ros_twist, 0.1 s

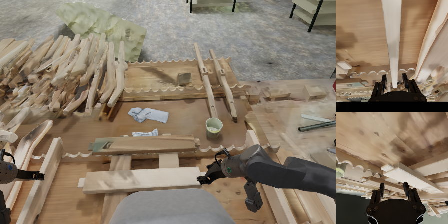R 394 -121 140, 46 35 -81, -71 70 -10, 48. L 405 448 133, 48 0 -88, -1 100 0, 41. Camera -45 20 790, 76 -3 -65, -4 -100 0

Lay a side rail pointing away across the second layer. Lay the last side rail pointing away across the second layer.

right_twist: {linear: {x: 0.043, y: -0.271, z: 0.006}, angular: {x: 0.24, y: 0.12, z: -0.96}}
right_gripper: {position: 0.041}
left_twist: {linear: {x: 0.000, y: 0.000, z: 0.000}, angular: {x: 0.00, y: 0.00, z: 0.00}}
left_gripper: {position: 0.040}
